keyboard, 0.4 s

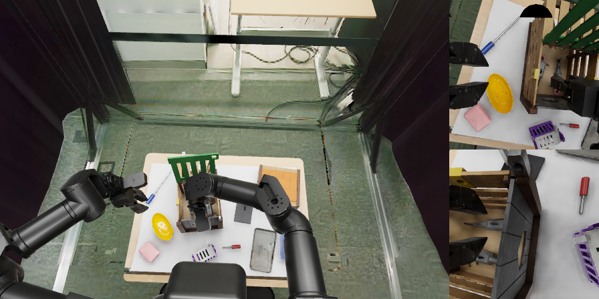R -88 1208 372, 13 97 20, -96 17 -21, 41. L -319 1090 334, 25 97 6, 22 0 -98, 27. Camera 1292, 0 88 47, 100 0 0

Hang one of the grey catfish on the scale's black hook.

R> d3 f12 w1 x1 L> x1
